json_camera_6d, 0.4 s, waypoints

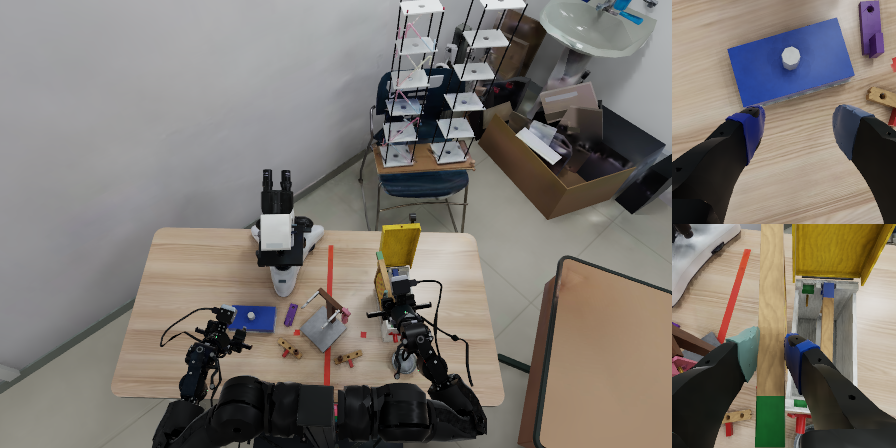R 146 188 1099, -16 -33 93, 98 -14 12, 16. L -294 303 1196, 19 -12 97, 95 27 -15, 45. Camera 1325, 1 -52 -85
{"right": {"position": [0.146, 0.188, 1.099], "rotation": [-0.090, -0.934, -0.345, 0.983, -0.140, 0.121], "gripper": 0.016}, "left": {"position": [-0.294, 0.303, 1.196], "rotation": [0.247, -0.955, -0.164, 0.950, 0.272, -0.154], "gripper": 0.045}}

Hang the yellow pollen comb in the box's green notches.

{"right": {"position": [0.174, 0.194, 1.109], "rotation": [-0.046, -0.948, -0.314, 0.997, -0.063, 0.044], "gripper": 0.000}, "left": {"position": [-0.294, 0.304, 1.196], "rotation": [0.248, -0.955, -0.164, 0.950, 0.273, -0.154], "gripper": 0.044}}
